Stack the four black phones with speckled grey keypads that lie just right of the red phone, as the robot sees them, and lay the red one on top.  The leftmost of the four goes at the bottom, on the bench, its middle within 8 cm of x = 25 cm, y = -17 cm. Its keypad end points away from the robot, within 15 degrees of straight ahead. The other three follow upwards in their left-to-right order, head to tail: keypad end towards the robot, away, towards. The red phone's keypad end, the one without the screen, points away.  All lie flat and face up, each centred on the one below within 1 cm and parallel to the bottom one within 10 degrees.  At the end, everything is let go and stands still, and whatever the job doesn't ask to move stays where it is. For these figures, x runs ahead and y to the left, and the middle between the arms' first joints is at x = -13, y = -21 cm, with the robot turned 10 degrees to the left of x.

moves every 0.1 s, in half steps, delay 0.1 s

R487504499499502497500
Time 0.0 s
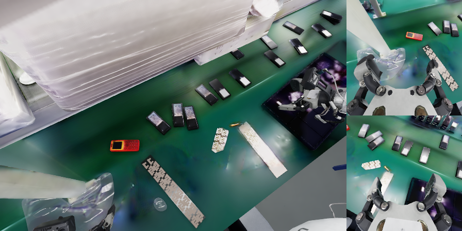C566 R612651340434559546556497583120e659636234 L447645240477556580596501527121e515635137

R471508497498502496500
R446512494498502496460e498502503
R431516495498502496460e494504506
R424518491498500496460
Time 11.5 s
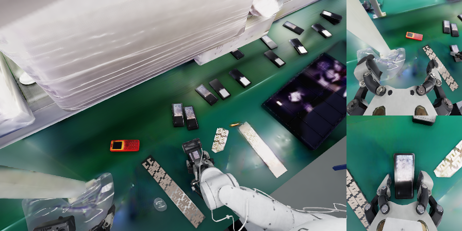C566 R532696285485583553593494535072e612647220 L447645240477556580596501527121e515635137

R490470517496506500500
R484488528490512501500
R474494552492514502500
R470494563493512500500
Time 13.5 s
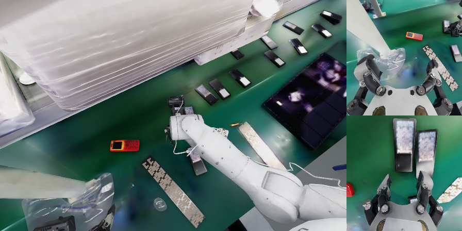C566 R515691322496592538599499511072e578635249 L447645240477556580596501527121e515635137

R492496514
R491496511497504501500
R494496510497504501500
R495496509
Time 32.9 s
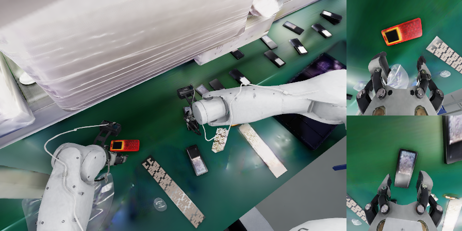C566 R528690334487593534594500534070e606596303 L450680284505596526597501477073e455607190

R500504507500520500500
R500500512501526498500
R498494515504514498500
R498494511
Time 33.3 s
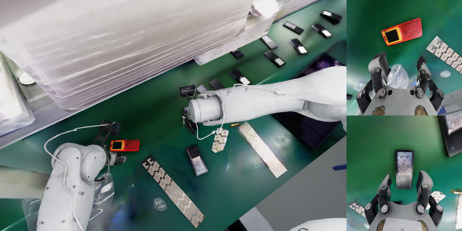C566 R528691334492593535598500521070e601593303 L450680284505596526597501477073e455607190

hold
hold
hold
R499510502
R498518503502502501500
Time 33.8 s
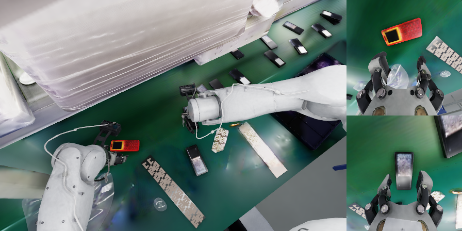C566 R528691335492593536598500521070e600593303 L450680284505596526597501477073e455607190

R500520500
R500518496e481492496
R499516497e479484497
R500510507
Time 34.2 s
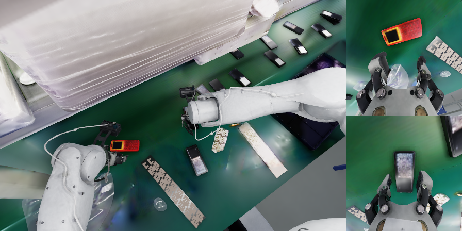C566 R528695334492593536598501520070e598593302 L450680284505596526597501477073e455607190

R500508507
R500510500
R500514496e481490496
R500512496e479484497
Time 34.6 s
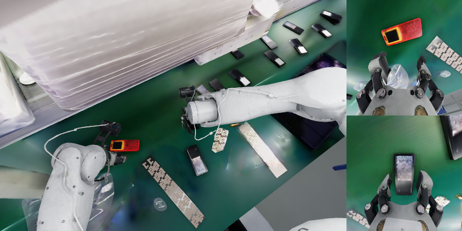C566 R528698334492593535598501520070e596592302 L450680284505596526597501477073e455607190

R501500505501500498460
R500496507500502500460
R499498502500502500460
R500500500500500500460
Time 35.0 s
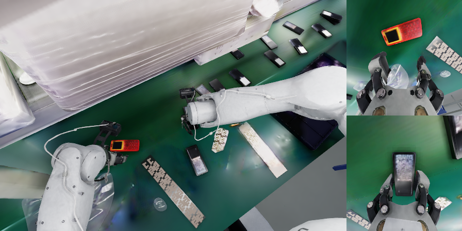C566 R528698335493593536598500519056e594590301 L450680284505596526597501477073e455607190

R498500499500500500460
R498500499500500500460
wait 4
R500482500
R500464500
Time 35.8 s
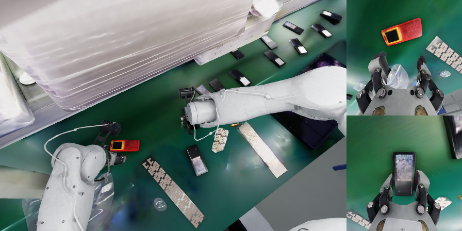C566 R528697335493593536598500519056e594589302 L450680284505596526597501477073e455607190

R501458491502498501490
R503462479502496501490e507456509
R506474450499494502490e506460506
R507478441501492498490
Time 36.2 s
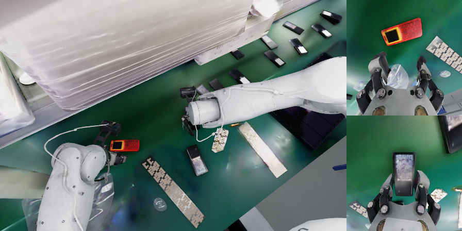C566 R528690330491593536598501521056e596584303 L450680284505596526597501477073e455607190

R510488436498492499490
R508492435500494500490
R510492432500496500490e500486500
R505498431497494501490e491480499
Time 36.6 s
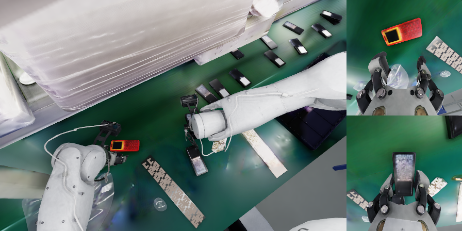C566 R530688316491593535597500524056e598582304 L450680284505596526597501477073e455607190

R507496437500492500490
R507496432502494501490
R507500432500494500490
R510504432498494499490e475482492
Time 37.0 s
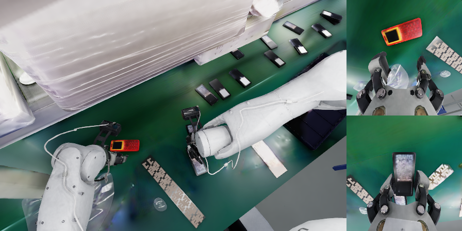C566 R531687304489593536596500529056e596580303 L450680284505596526597501477073e455607190

R509502429498494499490e465474489
R507498437501492498490
R506500446500494500490
R506500450e469480486
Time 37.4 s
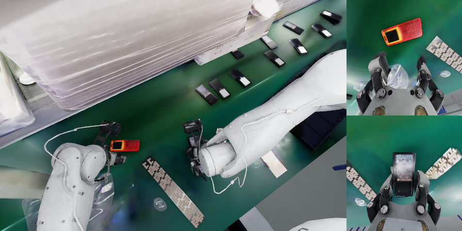C566 R533687292488593535595500532056e591578301 L450680284505596526597501477073e455607190

R505502452500496500490e463474483
R504496470503494499490
R503498474
R503500483e479480488
